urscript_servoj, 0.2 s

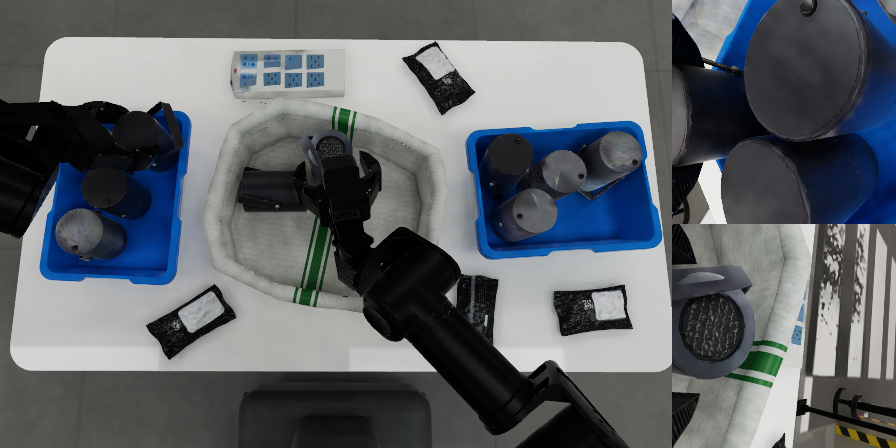R joints -24 -9 48 -79 -39 25 -35, 557 10 84, 82 16 -56, 19 -98 0, 94. L joints -58 49 -66 -66 -143 -32 40, 582 326 119, 38 -41 -83, 74 67 1, 76. Camera 300 8 874, 17 -1 -99, 1 -100 1
servoj([-0.4181, -0.1548, 0.8308, -1.3872, -0.6876, 0.4388, -0.6065]) # right
rq_move(1) # right
servoj([-1.0036, 0.8599, -1.1498, -1.1562, -2.5036, -0.5672, 0.6920]) # left
rq_move(51) # left

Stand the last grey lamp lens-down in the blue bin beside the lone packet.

servoj([-0.4594, -0.1449, 0.8684, -1.3189, -0.7198, 0.3948, -0.6005]) # right
rq_move(0) # right
servoj([-0.9917, 0.8358, -1.1588, -1.1013, -2.5172, -0.5324, 0.7020]) # left
rq_move(159) # left
